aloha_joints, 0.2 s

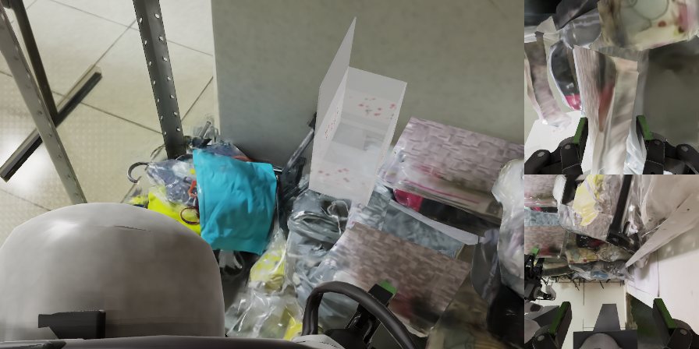R joints -7 -90 -8 -168 -4 107 -7, 243 -333 649, 48 0 -88, 0 -100 0, 90. L joints -108 36 43 -146 126 137 -98, 373 -56 291, 90 -20 -39, -38 9 -92, 58. Camera -47 -52 1099, 56 24 -79, 39 -92 0
[-1.884, 0.637, 0.756, -2.546, 2.203, 2.383, -1.712, 0.64, -0.118, -1.567, -0.134, -2.928, -0.066, 1.863, -0.123, 1.00]

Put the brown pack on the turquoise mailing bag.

[-2.007, 0.544, 0.830, -2.630, 2.128, 2.252, -1.648, 0.20, -0.118, -1.567, -0.134, -2.928, -0.066, 1.863, -0.123, 1.00]
